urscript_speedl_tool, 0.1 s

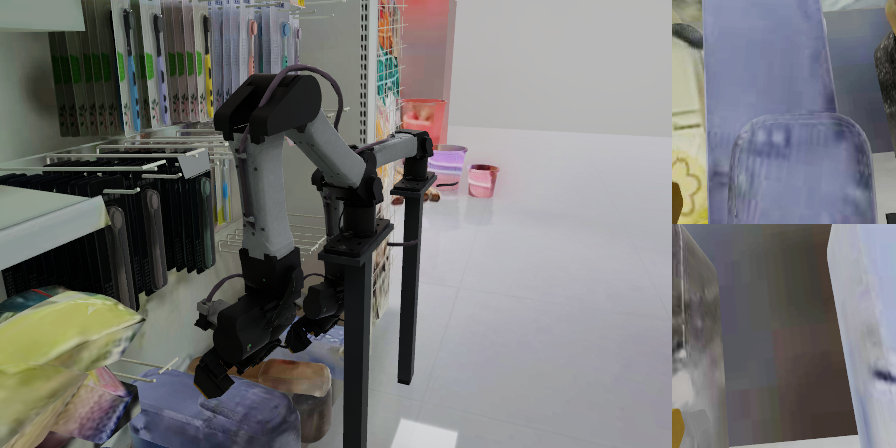R -87 695 1118, -57 79 25, 47 6 88, 94. L -187 516 733, -54 78 31, 46 -3 89, 93. Camera 848, 0 33 94, 100 0 0

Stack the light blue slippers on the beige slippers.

speedl(in_tool([0.013, 0.131, -0.012, -0.01, 0.11, 0.14]), a=5) # right
rq_move(1) # right
speedl(in_tool([0.000, 0.000, 0.000, 0.00, 0.00, 0.00]), a=5) # left
rq_move(0) # left
